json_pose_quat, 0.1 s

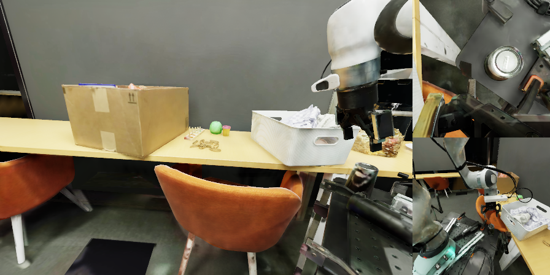R 315 -179 154, -30 -22 -93, -60 80 0, 88. Camera 348 417 292, 63 -71 -31, -74 -68 5
{"arm": {"position": [0.315, -0.179, 0.154], "rotation": [0.182, 0.309, -0.932, 0.059], "gripper": 0.088}}

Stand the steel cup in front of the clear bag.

{"arm": {"position": [0.304, -0.188, 0.118], "rotation": [0.182, 0.307, -0.932, 0.058], "gripper": 0.089}}
